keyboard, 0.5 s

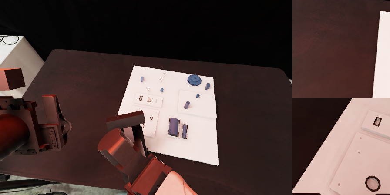R -46 496 136, -18 65 74, 97 -1 24, 12. L -214 315 112, -1 67 74, 100 0 2, 73. Camera 528, 1 85 53, 100 -1 0

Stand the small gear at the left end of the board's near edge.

R> a5 r21 w3 i2 j2 z18
